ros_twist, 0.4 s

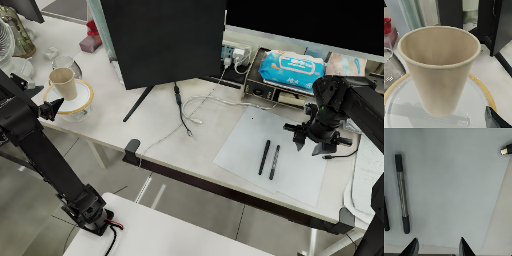R 360 -183 106, 4 2 -100, 3 -100 -2, 34. L 262 612 138, 96 -15 -23, -17 -98 -10, 87. Camera -137 -28 726, 58 23 -78, 36 -93 0

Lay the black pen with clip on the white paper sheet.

right_twist: {linear: {x: 0.000, y: 0.000, z: 0.000}, angular: {x: 0.00, y: 0.00, z: 0.00}}
right_gripper: {position: 0.034}
left_twist: {linear: {x: 0.000, y: 0.000, z: 0.000}, angular: {x: 0.00, y: 0.00, z: 0.00}}
left_gripper: {position: 0.088}
